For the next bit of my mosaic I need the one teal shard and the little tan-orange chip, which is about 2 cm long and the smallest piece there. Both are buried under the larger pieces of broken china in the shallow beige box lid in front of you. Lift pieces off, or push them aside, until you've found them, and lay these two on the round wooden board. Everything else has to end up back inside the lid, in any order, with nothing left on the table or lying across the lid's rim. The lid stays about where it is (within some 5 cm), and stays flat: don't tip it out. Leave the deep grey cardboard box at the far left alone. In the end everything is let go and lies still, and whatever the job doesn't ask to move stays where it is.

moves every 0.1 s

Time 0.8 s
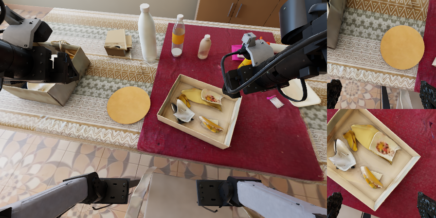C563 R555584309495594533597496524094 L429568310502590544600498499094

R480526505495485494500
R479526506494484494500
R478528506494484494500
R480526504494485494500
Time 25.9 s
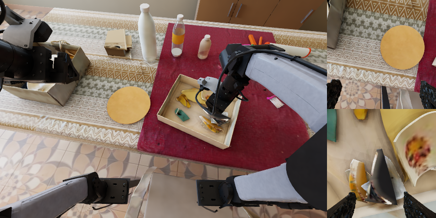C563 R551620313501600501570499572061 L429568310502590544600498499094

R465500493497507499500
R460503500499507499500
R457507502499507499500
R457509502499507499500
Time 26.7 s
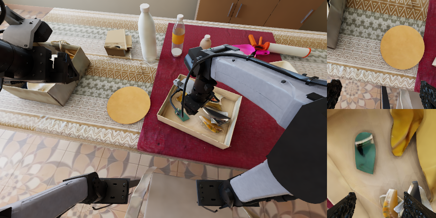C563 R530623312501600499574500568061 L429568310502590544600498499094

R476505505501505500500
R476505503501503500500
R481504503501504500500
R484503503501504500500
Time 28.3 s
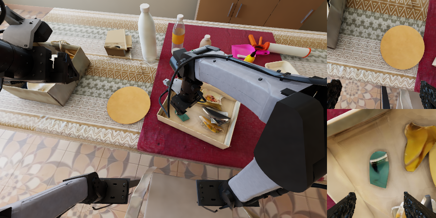C563 R521624313501600499575500566061 L429568310502590544600498499094

hold
hold
hold
hold
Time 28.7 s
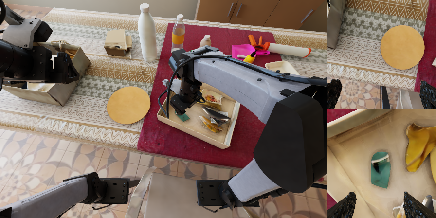C563 R521624313501600499575500566061 L429568310502590544600498499094

R501516502500502500500
R501530504501503500500
R502537504501503500500
R503541501
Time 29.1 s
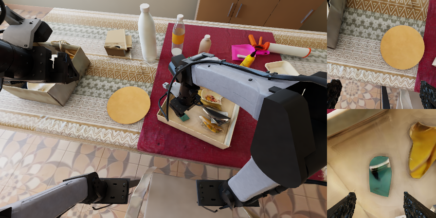C563 R521631313501600499576500565061 L429568310502590544600498499094

R502535502
R501527502
R501523502501500500500
R501521501
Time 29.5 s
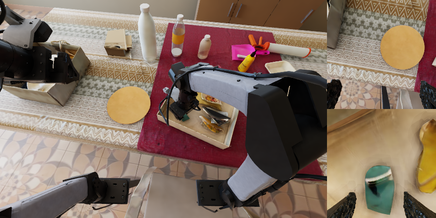C563 R520638313501600500577499564061 L429568310502590544600498499094

R502520499
R503519497
R503517496
R504512494
R505507493
R505507493
R505508493
R504508494
R504508494
R504508494498499499495
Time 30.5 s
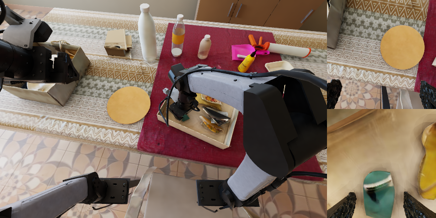C563 R520639314501600500577499564060 L429568310502590544600498499094

R504508494498499499495
R504508495499499499492
R504508494499499499492
R504508494498499499492
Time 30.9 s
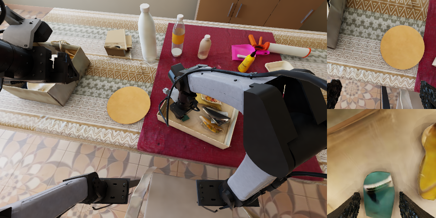C563 R520639314501600500577499564049 L429568310502590544600498499094

R505508494498499499492
R505508494498499499492
R505508494498499499492
R505508494498499499492
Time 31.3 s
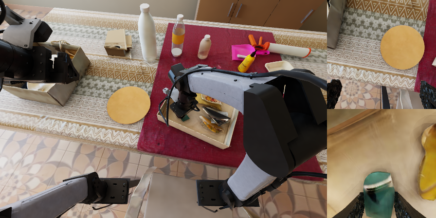C563 R520639314501600500577499564037 L429568310502590544600498499094

R505508494498500499492
R505508494498500499492
R505508494498500499492
R505508494498499499495
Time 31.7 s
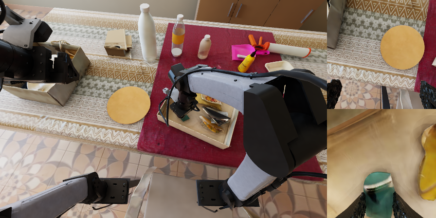C563 R520639314501600500577499564035 L429568310502590544600498499094

R505508494498499499506
R505508494
R505493492
R506477491497499499500
R506459491497499498500
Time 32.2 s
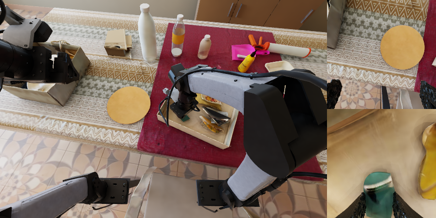C563 R521639313501600499577500564035 L429568310502590544600498499094

R506441490497499498500
R492434498
R482436499501500501500
R471458499501500501500
